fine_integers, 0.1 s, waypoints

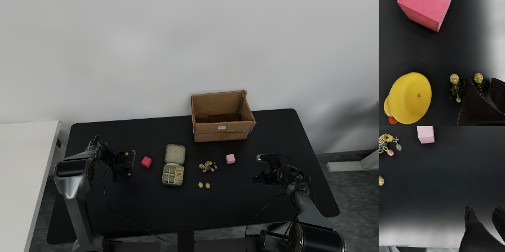R 240 -340 150, 30 2 -96, 5 -100 0, 26. L 348 264 14, -8 -26 -96, -99 8 6, 24. Camera -80 -5 1050, 55 -4 -83, -5 -100 1
23988,-33976,14983,-30953,-760,-4687,2612,34837,26436,1399,19669,-21213,2059,2448

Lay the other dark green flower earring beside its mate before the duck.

23977,-33974,15005,-30982,-824,-4687,2512,34764,25433,4360,19650,-21192,1988,2384
